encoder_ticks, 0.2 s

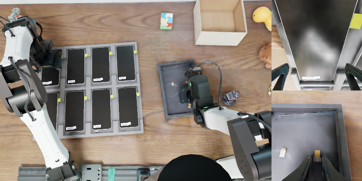R joints 14 93 24 23 5 6, 341 -183 20, 69 7 -72, 11 -99 1, 20. L joints 17 137 114 -74 -1 15, 409 387 34, -13 -1 -99, 6 -100 0, 92. Camera 18 15 885, 33 1 -94, 0 -100 -2
2213,3107,2326,2307,2108,2114,20,2241,3610,3347,1202,2031,2214,92

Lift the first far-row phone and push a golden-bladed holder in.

2213,3107,2326,2307,2109,2114,20,2243,3607,3334,1217,2035,2215,92
